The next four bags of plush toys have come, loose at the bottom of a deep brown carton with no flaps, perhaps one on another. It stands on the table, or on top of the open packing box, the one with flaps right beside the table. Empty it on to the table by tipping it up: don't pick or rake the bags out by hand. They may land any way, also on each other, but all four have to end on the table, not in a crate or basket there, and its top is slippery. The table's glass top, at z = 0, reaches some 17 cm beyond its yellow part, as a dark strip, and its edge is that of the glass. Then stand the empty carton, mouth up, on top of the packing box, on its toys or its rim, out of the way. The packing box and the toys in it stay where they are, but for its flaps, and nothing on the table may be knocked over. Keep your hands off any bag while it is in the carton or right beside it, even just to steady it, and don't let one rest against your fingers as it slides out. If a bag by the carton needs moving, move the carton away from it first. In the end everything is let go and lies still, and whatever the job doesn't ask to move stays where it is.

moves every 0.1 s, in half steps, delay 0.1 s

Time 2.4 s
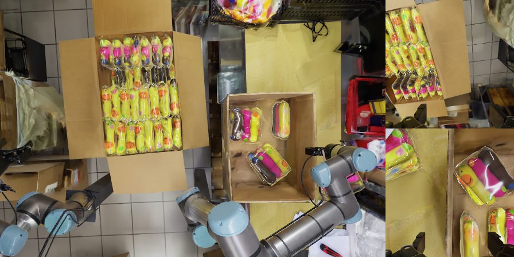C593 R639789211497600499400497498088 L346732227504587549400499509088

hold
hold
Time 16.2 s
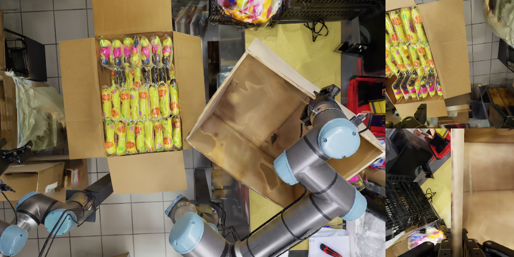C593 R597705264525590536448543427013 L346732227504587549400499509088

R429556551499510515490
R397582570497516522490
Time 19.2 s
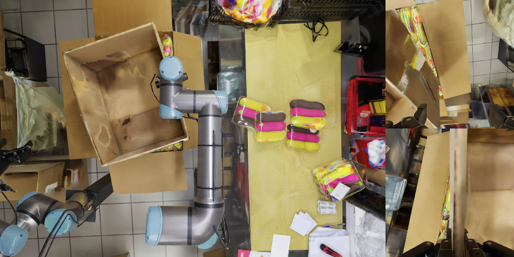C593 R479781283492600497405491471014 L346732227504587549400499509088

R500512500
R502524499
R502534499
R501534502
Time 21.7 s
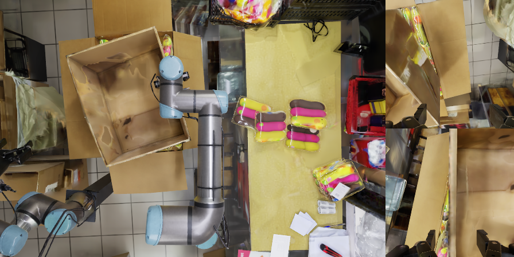C593 R479776283492600497405491471076 L346732227504587549400499509088

R499360498500500500512
R499402498500500500509
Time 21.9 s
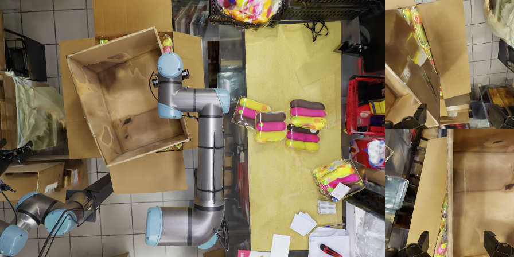C593 R479766284492600497405491471087 L346732227504587549400499509088

R499442498
R499470498
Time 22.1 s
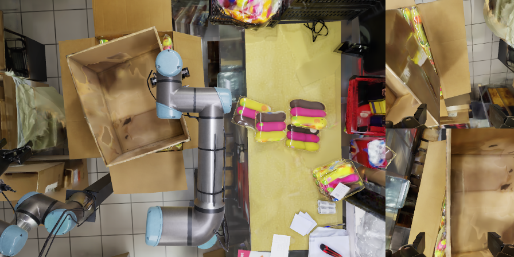C593 R479760283492600497405491471087 L346732227504587549400499509088

R499488498
R498496501
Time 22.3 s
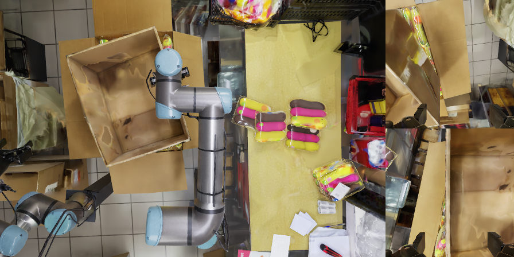C593 R479758283492600497405491471087 L346732227504587549400499509088

R498500501
hold
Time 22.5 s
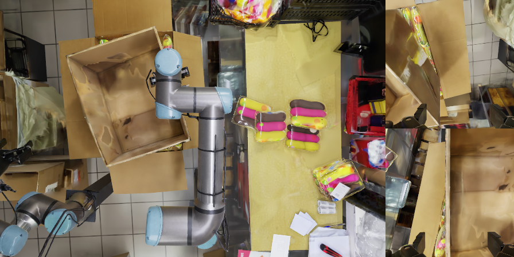C593 R479758283492600497405491471087 L346732227504587549400499509088

R500504500
R500504500
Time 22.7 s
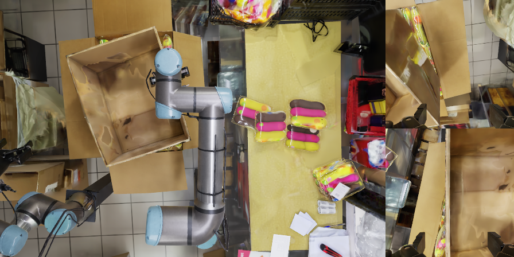C593 R479758283492600497405491471087 L346732227504587549400499509088

R500504500
R500504500
hold
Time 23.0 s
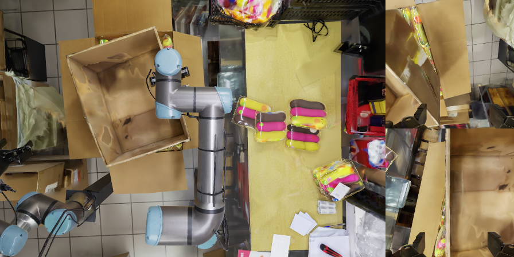C593 R479758283492600497405491471087 L346732227504587549400499509088

hold
hold
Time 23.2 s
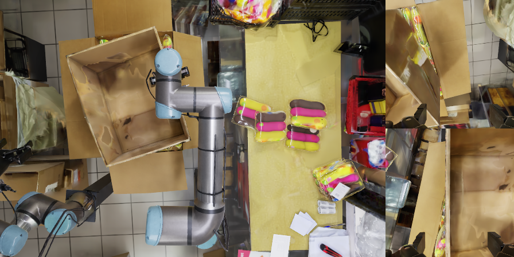C593 R479758283492600497405491471087 L346732227504587549400499509088

hold
hold
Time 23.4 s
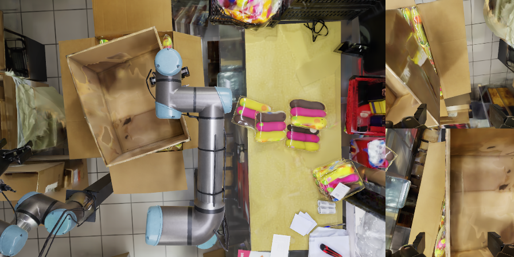C593 R479759283492600497405491471087 L346732227504587549400499509088

hold
hold
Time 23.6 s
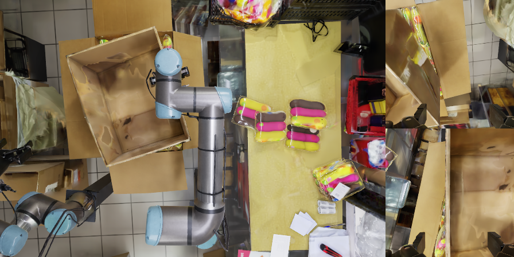C593 R479759283492600497405491471087 L346732227504587549400499509088

hold
hold
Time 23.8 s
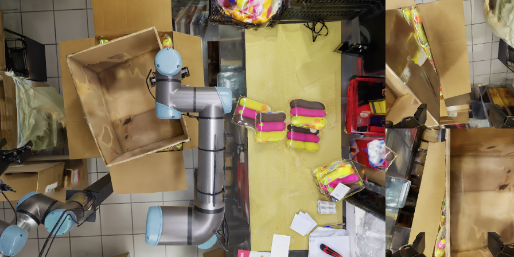C593 R479759283492600497405491471087 L346732227504587549400499509088

hold
hold
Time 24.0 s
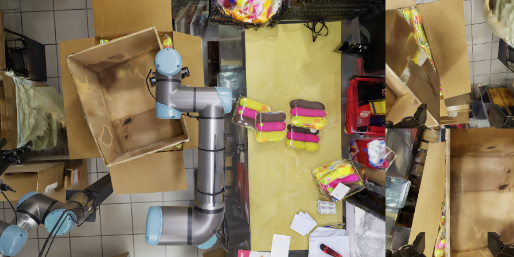C593 R479758283492600497405491471087 L346732227504587549400499509088

hold
hold
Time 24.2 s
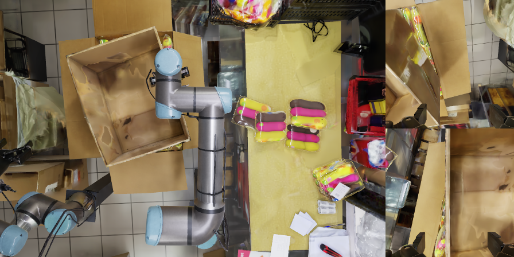C593 R479758283492600497405491471087 L346732227504587549400499509088

hold
hold
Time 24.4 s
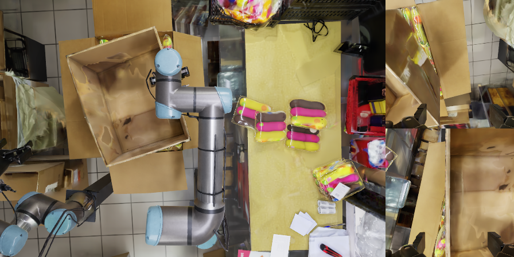C593 R479758283492600497405491471087 L346732227504587549400499509088

done
